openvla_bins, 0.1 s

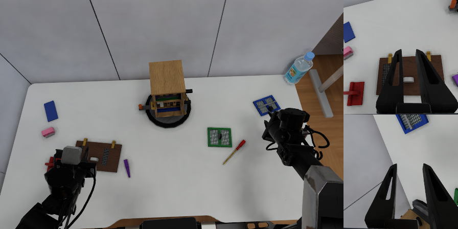R 354 14 848, 5 -39 92, -26 89 39, 32. L -275 111 721, -2 -63 78, 98 13 13, 19. Camera 879, -1 -42 -91

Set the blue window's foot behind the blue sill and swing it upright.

131 126 131 123 122 141 85 128 128 128 128 128 128 48
